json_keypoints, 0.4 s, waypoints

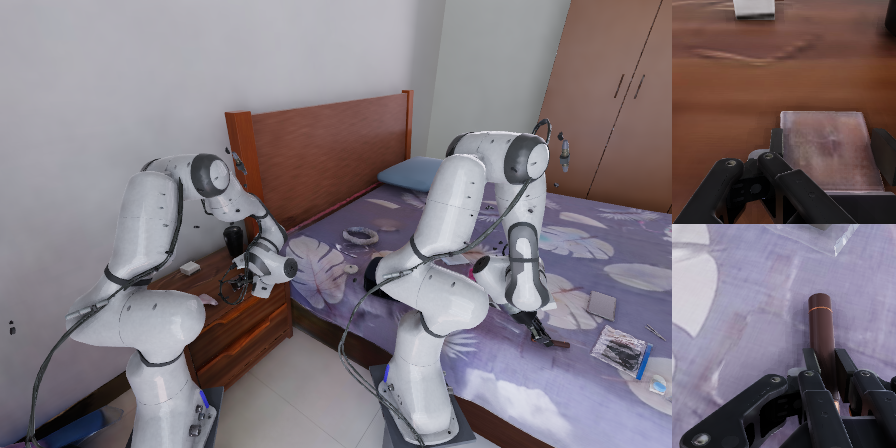R 73 -781 23, -30 -64 -71, -90 43 -1, 19. L 561 213 21, 61 62 -50, 71 -70 0, 67. Camera -535 -9 794, 88 -14 -45, -16 -99 0
{"right": {"points": [109.1, -704.3, 108.4, 91.2, -789.6, 23.6, 55.8, -772.9, 23.3]}, "left": {"points": [488.0, 139.2, 80.6, 591.9, 182.8, 20.6, 529.7, 243.8, 20.6]}}

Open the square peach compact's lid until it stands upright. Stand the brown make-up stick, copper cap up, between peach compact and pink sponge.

{"right": {"points": [113.0, -696.4, 131.6, 86.9, -777.7, 46.7, 68.5, -769.1, 46.5]}, "left": {"points": [494.8, 145.8, 99.1, 578.6, 197.9, 26.8, 545.1, 230.7, 26.9]}}
